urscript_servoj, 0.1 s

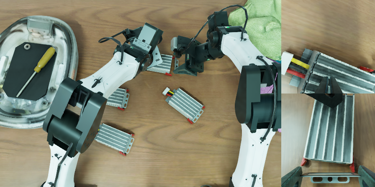R joints 5 133 97 -47 -42 -79, 450 -104 34, 5 68 -73, 100 -7 0, 64. L joints -31 125 90 -26 -3 -47, 461 -9 47, 46 -20 -86, 23 -91 34, 3. Camera 30 27 906, 33 -1 -94, 0 -100 1
servoj([0.0834, 2.3187, 1.6909, -0.8149, -0.7379, -1.3780]) # right
rq_move(76) # right
servoj([-0.5471, 2.1838, 1.5727, -0.4468, -0.0449, -0.8212]) # left
rq_move(247) # left

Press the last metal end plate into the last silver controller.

servoj([0.0950, 2.3012, 1.6537, -0.8014, -0.7398, -1.3669]) # right
rq_move(113) # right
servoj([-0.5454, 2.2060, 1.5812, -0.4600, -0.0396, -0.8216]) # left
rq_move(245) # left
